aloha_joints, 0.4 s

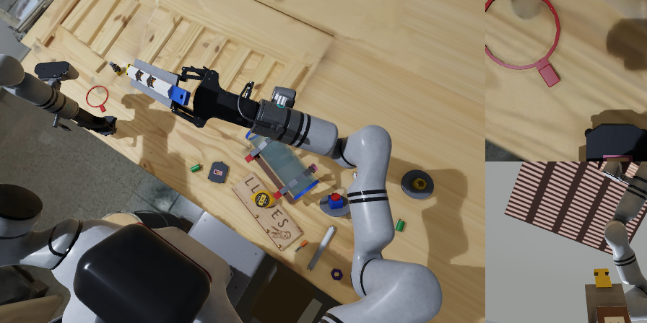R joints 66 93 -122 -54 -3 -72 235, 308 124 429, -29 91 29, -89 -15 -42, 30. L joints -15 -24 150 91 54 48 -192, 168 480 57, -2 -7 -100, 49 -87 5, 53. Camera 228 -95 763, 11 19 -97, 54 -84 -10
[-0.267, -0.412, 2.610, 1.590, 0.943, 0.840, -3.354, 0.82, 1.159, 1.620, -2.129, -0.949, -0.051, -1.251, 4.099, 0.46]

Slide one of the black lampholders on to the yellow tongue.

[-0.285, -0.387, 2.532, 1.532, 0.806, 1.031, -3.190, 0.18, 1.125, 1.593, -2.114, -0.961, -0.099, -1.300, 3.985, 0.00]
